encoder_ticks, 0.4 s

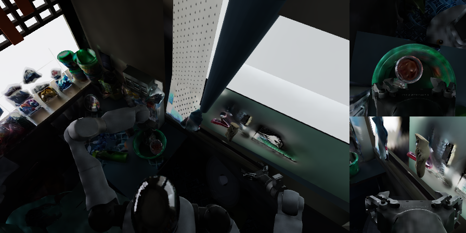R joints -143 48 112 121 54 -31 -50, 299 -462 294, 75 31 -58, 38 -92 0, 102. L joints 130 64 -70 -87 -50 10 55, 488 104 156, -7 -17 -98, -90 43 -1, 85. Camera -83 -44 1375, 53 0 -85, 4 -100 2
426,2593,3318,3428,2661,1690,1478,102,3531,2780,1257,1063,1482,2156,2677,85

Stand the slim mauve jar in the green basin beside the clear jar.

426,2593,3318,3428,2661,1690,1478,102,3511,2758,1260,1047,1473,2169,2679,84
